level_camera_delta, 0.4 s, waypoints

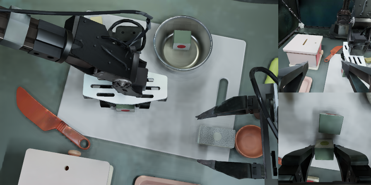R -32 751 171, -3 100 1, 100 3 -4, 37. L 96 572 72, -96 26 2, 2 -1 100, 59. Camera 778, -1 97 25, 100 1 0

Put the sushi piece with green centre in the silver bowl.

R510437505500499497478 L500500500
